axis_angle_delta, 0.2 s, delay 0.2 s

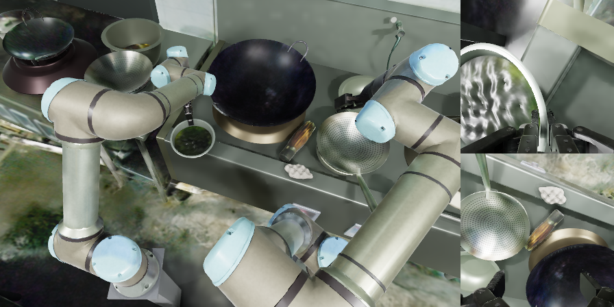R 378 -364 410, 47 2 -88, -1 100 2, 88. L 621 169 63, -28 -10 -95, 94 15 -29, 11. Camera -179 7 988, 56 -1 -83, 0 -100 2

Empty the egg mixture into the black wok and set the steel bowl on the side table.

left position: -1.3 0.5 8.3; rotation: 0.37 -0.93 -0.02 4.2; gripper: 0.0
